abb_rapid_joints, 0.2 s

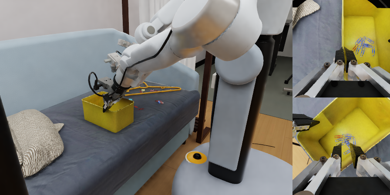R joints 6 88 -84 71 106 -24 24, 448 213 109, 22 42 -88, 75 -65 -12, 17. L joints 68 -44 -2 -99 -60 27 -27, 430 307 88, 59 -1 -81, -2 -100 0, 3. Camera -156 846 484, 53 -75 -40, -82 -58 0
T_ROB_R: MoveAbsJ [6.1,87.6,-84.4,71.1,106.2,-23.8,24.4], vmax, fine, tool0;
T_ROB_R: g_MoveTo 16.8;
T_ROB_L: MoveAbsJ [68.3,-44.0,-1.9,-99.4,-59.9,27.3,-26.6], vmax, fine, tool0;
T_ROB_L: g_MoveTo 2.5;

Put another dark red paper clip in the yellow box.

T_ROB_R: MoveAbsJ [9.7,82.8,-83.7,77.6,105.3,-30.5,24.9], vmax, fine, tool0;
T_ROB_R: g_MoveTo 17.7;
T_ROB_L: g_MoveTo 0.0;
